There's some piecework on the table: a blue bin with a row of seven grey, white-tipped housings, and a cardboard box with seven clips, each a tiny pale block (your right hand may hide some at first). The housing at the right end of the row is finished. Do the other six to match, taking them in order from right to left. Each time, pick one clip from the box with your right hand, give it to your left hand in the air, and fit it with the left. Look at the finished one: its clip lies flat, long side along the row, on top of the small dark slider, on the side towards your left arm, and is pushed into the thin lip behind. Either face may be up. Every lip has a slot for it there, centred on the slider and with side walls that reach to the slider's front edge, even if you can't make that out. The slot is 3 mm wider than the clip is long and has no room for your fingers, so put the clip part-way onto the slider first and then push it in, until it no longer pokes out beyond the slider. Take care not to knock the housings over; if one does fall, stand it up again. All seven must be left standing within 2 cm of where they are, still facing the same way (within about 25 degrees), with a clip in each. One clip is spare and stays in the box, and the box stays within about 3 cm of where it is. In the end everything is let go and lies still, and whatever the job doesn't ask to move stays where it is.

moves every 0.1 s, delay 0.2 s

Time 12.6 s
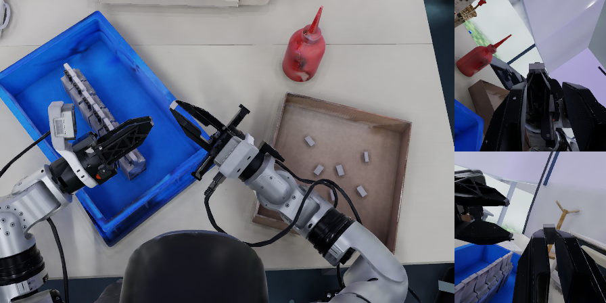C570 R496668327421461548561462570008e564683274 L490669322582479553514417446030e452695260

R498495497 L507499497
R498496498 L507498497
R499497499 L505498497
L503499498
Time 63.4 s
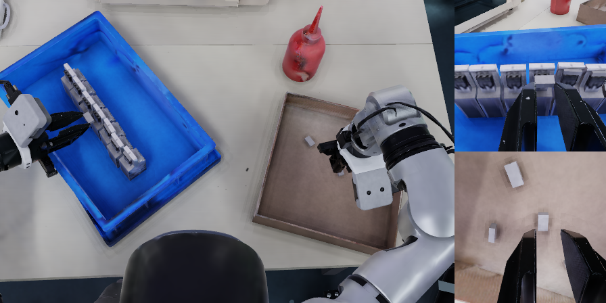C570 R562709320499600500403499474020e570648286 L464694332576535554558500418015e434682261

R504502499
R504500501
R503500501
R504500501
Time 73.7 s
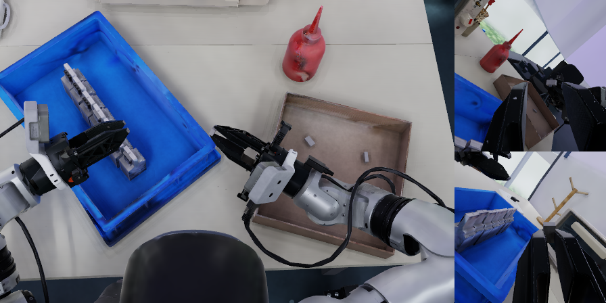C570 R508674321413485548546439564008e576656278 L482671320585487551526426438029e445692259

R482485507497497522494 L521495496494502490500
R484485509498498516494 L519494499496502493500
R488486510499500510494 L517493501498503495500
R490488509500500506494 L515494502499503497500
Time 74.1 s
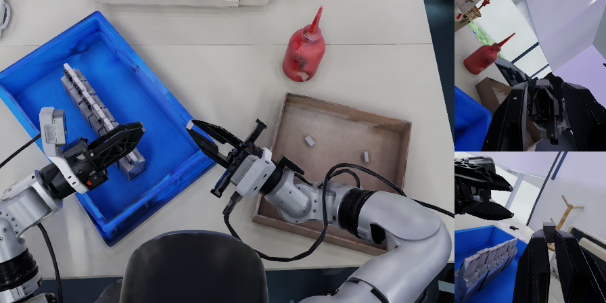C570 R501671322418466545557456570008e570664283 L488670320582481553516418445029e452695259

R491489507501500504494 L512495503499503497500
R492490506 L511496503499502498500
R492490505 L510496503499502498500
R493491506 L510496503499503498500
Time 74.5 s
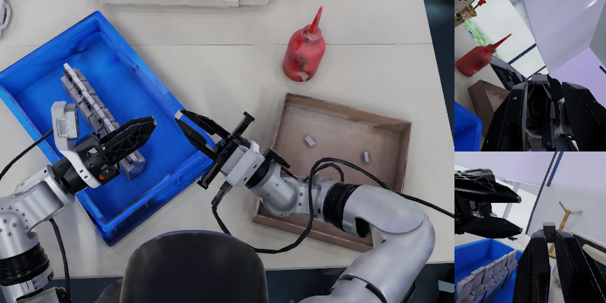C570 R498669324420461546559462571008e567666286 L491668322582479553515418445029e455696261

R495493504 L510496503500503498500
R497494503 L510496502500503498500
R498494502 L508498501
R498494501 L507500500
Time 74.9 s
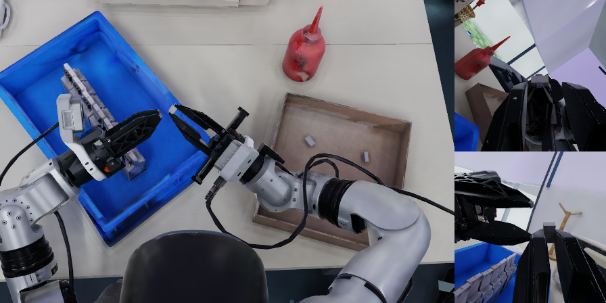C570 R496668325420461546559462571008e565666287 L493667323582479553514417445029e455695263

R498494501 L506501499
R498494501 L505500498
R499495500 L505500498
R499497500 L505500498
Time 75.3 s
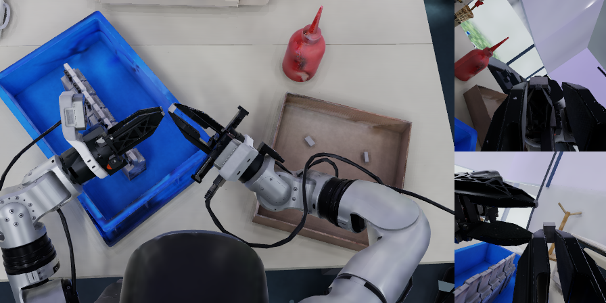C570 R496667326420461546560461570008e565666287 L493667324582478552513417445029e456695264

L504500498
L503500499
hold
hold
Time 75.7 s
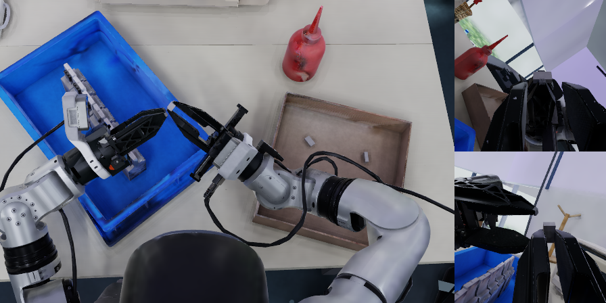C570 R495667326421460546560461570008e565665287 L494667324583479552512417445029e456695264

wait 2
L501500501
L501500502
L502500502
L502500503
L502500502
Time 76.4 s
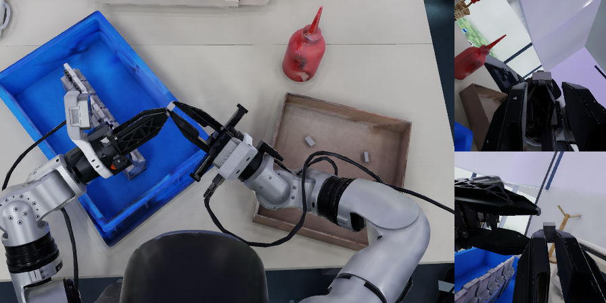C570 R495666326421460545560461570008e565665287 L495667324583478551511417445029e456695264

L501501503
L501501502
L501501502
hold
